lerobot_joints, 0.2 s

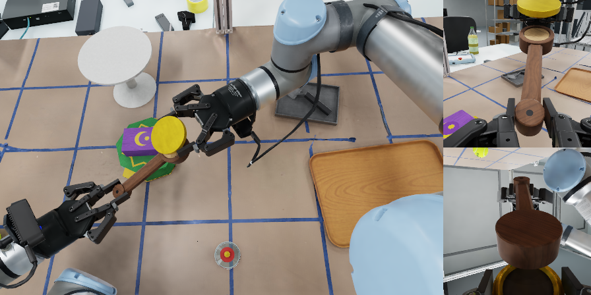R joints 101 -61 78 -17 -20 -1, 414 97 329, -51 86 1, -86 -51 -1, 70. L joints -28 -51 -149 -140 26 158, 341 219 236, 60 -78 -16, -79 -61 5, 31. Camera 180 -19 796, 41 4 -91, -2 -100 -5
{"right_j1.pos": 101.0, "right_j2.pos": -61.1, "right_j3.pos": 77.9, "right_j4.pos": -16.9, "right_j5.pos": -20.1, "right_j6.pos": -0.9, "right_grip.pos": 80, "left_j1.pos": -28.3, "left_j2.pos": -50.9, "left_j3.pos": -148.8, "left_j4.pos": -140.2, "left_j5.pos": 26.0, "left_j6.pos": 158.4, "left_grip.pos": 35}

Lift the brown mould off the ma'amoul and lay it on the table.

{"right_j1.pos": 102.9, "right_j2.pos": -60.6, "right_j3.pos": 79.6, "right_j4.pos": -19.0, "right_j5.pos": -18.2, "right_j6.pos": 0.2, "right_grip.pos": 68, "left_j1.pos": -28.3, "left_j2.pos": -50.9, "left_j3.pos": -148.8, "left_j4.pos": -140.2, "left_j5.pos": 26.0, "left_j6.pos": 158.4, "left_grip.pos": 23}
